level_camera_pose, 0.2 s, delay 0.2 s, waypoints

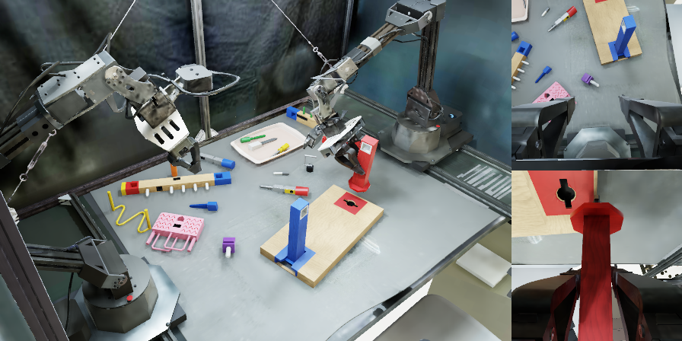R 265 633 851, 54 76 -35, 64 -10 76, 24. L -119 445 621, 41 87 27, 55 0 -84, 48. Camera 755, 0 60 80, 100 0 0
R566658463554576465564490576024 L470611405541587527555500416048

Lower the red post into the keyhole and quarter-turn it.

R563657460553574458565495575000 L471613405538589525553501415049
